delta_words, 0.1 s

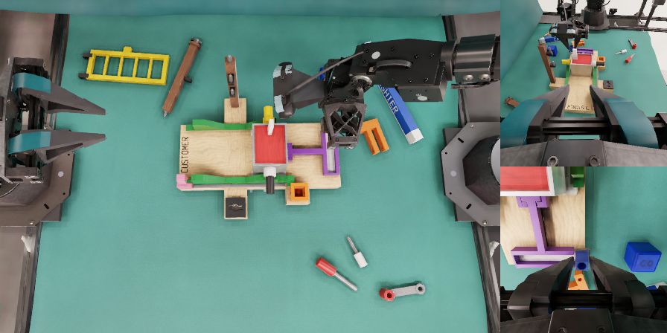R 152 618 227, -1 100 0, 0 0 100, 18. L -206 424 152, 93 35 7, 8 -1 -100, 28. Camera 673, 0 98 22, 100 0 0

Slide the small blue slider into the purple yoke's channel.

R right 4 down 1 near 3 tipnear 1 ccw 1 tipright 1 close 18 L right 0 tipaway 0 open 1
